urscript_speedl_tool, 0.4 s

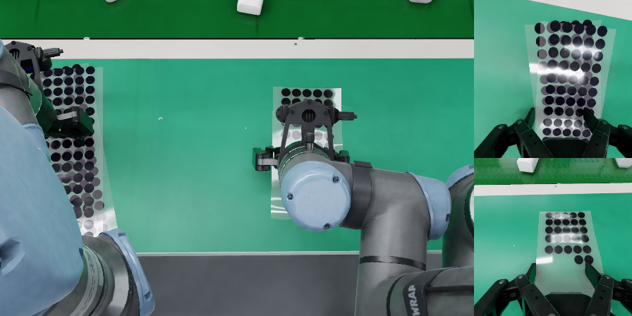R 117 854 318, 6 86 50, 100 -4 -5, 87. L -290 856 327, 4 100 0, 99 -4 16, 88. Camera 860, 2 94 34, 100 -2 0

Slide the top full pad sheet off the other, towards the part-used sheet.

speedl(in_tool([0.002, 0.006, 0.000, 0.00, 0.00, 0.00]), a=5) # right
rq_move(1) # right
speedl(in_tool([-0.002, -0.001, -0.004, 0.00, 0.00, 0.07]), a=5) # left
rq_move(0) # left
